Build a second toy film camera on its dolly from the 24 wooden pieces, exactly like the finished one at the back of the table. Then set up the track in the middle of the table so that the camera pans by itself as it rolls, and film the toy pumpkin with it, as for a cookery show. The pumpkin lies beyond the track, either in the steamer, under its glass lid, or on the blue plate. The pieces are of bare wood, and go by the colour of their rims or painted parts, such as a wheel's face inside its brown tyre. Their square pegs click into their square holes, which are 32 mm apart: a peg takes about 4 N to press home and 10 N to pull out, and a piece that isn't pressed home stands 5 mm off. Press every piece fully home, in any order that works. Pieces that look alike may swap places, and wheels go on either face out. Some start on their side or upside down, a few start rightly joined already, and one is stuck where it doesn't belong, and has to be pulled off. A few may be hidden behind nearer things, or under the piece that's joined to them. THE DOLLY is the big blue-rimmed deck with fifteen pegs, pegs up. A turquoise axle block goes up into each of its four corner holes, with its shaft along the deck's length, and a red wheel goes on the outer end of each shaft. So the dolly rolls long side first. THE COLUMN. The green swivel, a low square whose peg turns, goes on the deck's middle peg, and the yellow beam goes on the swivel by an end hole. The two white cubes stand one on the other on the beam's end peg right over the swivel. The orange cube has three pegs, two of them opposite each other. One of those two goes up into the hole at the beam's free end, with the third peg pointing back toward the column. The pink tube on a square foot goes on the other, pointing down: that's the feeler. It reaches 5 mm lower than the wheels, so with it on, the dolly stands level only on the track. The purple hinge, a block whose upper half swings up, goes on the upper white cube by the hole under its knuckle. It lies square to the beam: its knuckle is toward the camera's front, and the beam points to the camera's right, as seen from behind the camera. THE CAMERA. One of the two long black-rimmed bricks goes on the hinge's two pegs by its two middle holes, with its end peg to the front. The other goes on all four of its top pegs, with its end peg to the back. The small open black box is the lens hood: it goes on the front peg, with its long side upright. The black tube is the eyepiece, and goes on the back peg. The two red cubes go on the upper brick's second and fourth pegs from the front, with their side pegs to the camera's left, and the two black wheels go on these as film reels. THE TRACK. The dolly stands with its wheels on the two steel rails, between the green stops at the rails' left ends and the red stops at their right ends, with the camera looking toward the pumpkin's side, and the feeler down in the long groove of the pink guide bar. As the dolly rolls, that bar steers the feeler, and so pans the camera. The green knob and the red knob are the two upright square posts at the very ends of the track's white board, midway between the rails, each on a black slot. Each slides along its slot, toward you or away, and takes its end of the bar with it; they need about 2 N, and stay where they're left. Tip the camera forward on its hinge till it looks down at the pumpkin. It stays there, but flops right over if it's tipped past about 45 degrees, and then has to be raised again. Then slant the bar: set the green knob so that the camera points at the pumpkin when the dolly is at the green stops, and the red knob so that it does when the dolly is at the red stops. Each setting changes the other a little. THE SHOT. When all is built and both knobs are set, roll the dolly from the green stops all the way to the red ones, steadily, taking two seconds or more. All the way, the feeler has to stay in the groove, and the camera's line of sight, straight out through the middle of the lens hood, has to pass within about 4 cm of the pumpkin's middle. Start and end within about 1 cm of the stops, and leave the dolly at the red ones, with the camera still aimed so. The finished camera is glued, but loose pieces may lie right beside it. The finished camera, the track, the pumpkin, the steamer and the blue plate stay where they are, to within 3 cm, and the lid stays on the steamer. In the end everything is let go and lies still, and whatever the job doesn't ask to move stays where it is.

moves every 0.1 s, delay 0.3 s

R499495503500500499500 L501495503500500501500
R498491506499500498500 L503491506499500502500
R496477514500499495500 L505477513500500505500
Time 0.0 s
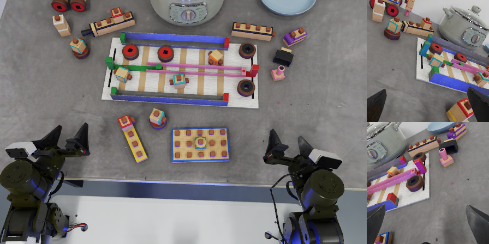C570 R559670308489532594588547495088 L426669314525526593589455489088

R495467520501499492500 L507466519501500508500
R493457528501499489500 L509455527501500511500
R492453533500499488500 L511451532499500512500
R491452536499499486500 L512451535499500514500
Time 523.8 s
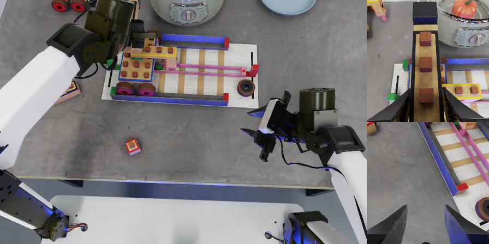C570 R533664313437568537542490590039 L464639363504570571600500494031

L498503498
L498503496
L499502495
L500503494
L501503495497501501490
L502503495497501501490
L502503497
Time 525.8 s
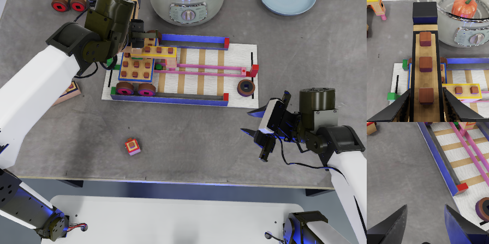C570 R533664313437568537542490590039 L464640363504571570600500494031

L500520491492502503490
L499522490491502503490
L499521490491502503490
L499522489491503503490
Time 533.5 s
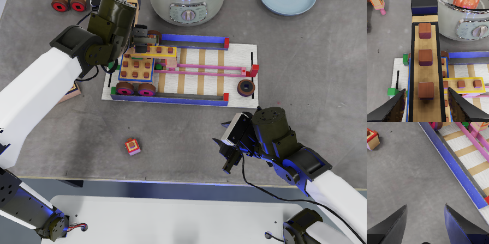C570 R515669308442569544555493583041 L463642362504572569600501493044

R469505497500515502500 L489481481501503499500
R468504497500515503500 L483485482501506499500
R470504497500514503500 L475497484500510500500
R472503497500513502500 L471506487500514501500
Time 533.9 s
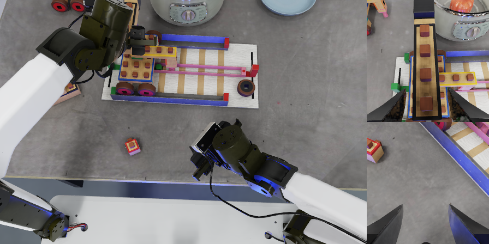C570 R504672305448571548564495576048 L463636356504572570600501493044

R480501499501510502500 L478505493501512501500
R483502499501509502500 L481505495502512500500
R482503498500510501500 L477510495502514499500
R479503497500510501500 L472513494502515500500
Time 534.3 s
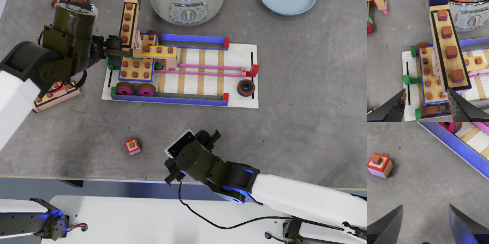C570 R490675302455571555575497566048 L452635350512572568598501481044

R480504497500510501500 L474513494503516500500
R481505497500509501500 L475514494503516500500
R481505497500509500500 L475515494503516500500
R490503499501507500500 L487507497503511500500
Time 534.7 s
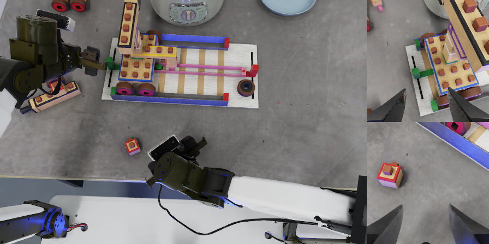C570 R482677300460571558581498559048 L441642348523573565594500467044

R491504499501507500500 L487506496503512500506
R486504499501508500500 L480510495502513500506
R481506497500509500500 L473517493501514500500
R490504499501507499500 L486511495501511500500
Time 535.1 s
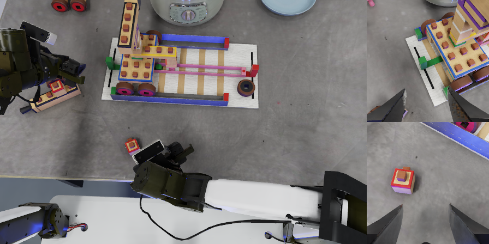C570 R475678299463571560585500552048 L431648347532572561588500453045

R493505501501506499500 L487511494501512499500
R490506503501506499500 L481514493502514499500
R487508502501506499500 L474519492501515500500
R493506502502505499500 L488510494501511500500
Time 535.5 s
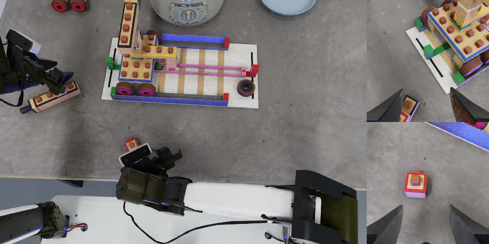C570 R468680297467572562589501546048 L422654346540572557582500442049

R497506503502504499500 L488509494501511499500
R496506505502503499500 L481511495502513499500
R495507506502503499500 L474518493501514499500
R497506506502503499500 L477519492502515499500
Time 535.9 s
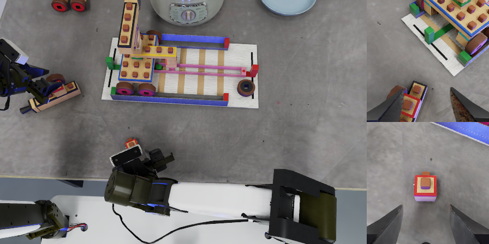C570 R464682297470572562591501542048 L413661344546573551575499433049

R499504507502503499500 L478519492502515499500
R500503507 L479519493502514499500
R501502506 L489509495502510499500
R502502504 L494508497502508499500
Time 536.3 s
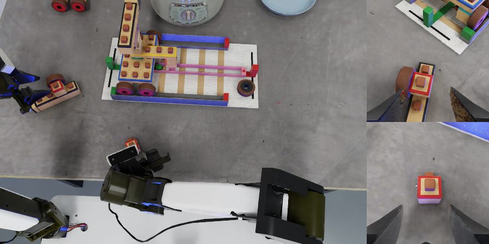C570 R462684298471573563591501540048 L404668342553572544564499423049

R501501503 L495510498501508498500
R501501503 L493513498500507498500
R502501503 L495510498501505498500
R502501503 L498503499501503498500
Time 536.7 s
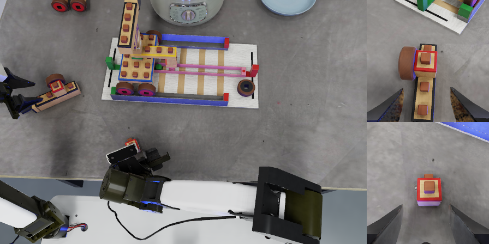C570 R462685299472573563592501540048 L396676341559572537552501415049

R502501503 L501503499500503498500
R502501503 L502503500
R502501503 L502505500
R502501503 L502504501500502498500
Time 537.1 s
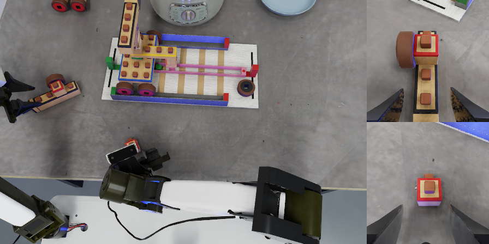C570 R461685299472573563592501540048 L393681340561572534548501412049

R501501503 L502504500
L504503501
L505502502
L505501501
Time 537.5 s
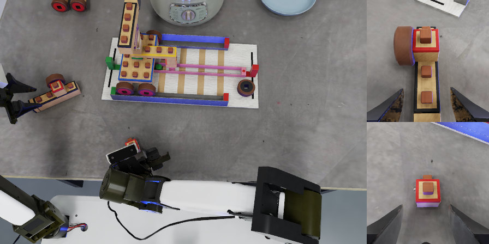C570 R462685299473572564592500539048 L393683341562572532546500411049

L505499500
L504498499
L504498499
L504498499
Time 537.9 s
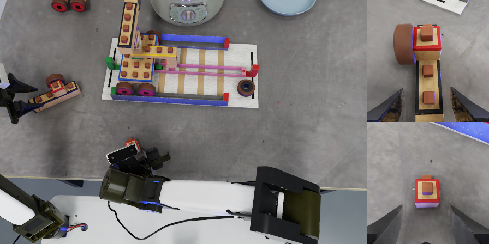C570 R462685300473572564592500539048 L393685341562572532545501411049

L504498499
L504498499
L504498499
L503499499
L502499500
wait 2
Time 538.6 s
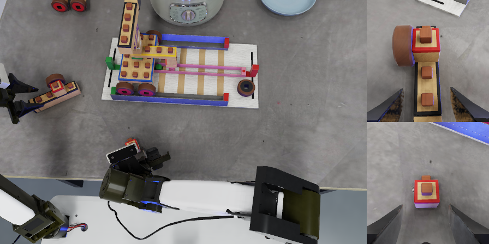C570 R462685300473572565592500538048 L394684341563571532545500411049

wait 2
R500502502500499500500 L503502501
R499504504 L505504502
R497509507500498500500 L508508505
R496513509500497500500 L511511507
R494515510499497500500 L512512508
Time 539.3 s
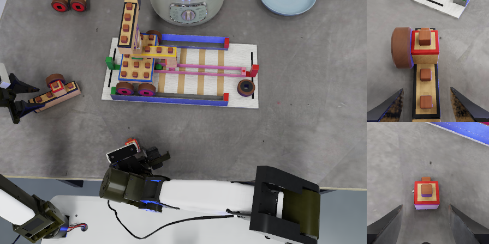C570 R462685301473571565592500538048 L395685341563571531545499411049

R493514510499497501500 L511513509
R493511507499497501500 L508511508
R494508505 L506509506
R496506501 L502505504
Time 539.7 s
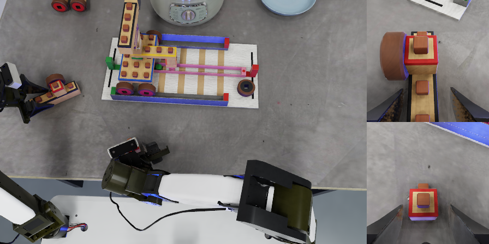C570 R461690305473571565592499540048 L399689343563571531545499411049

R497503500 L500503503
R497501498 L500501502
R498501498
R499502498498499500460 L499500501501500500460
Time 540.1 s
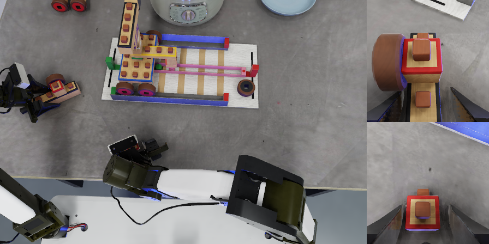C570 R460693307472570565591499541048 L402691344563571531545499411049

R499502498498499500460 L499500501501500500460
R499502497498499500466 L499500501501501500466
R499502497499499500470 L500501501501501500470
R499502497499499500470 L500501501501501500470
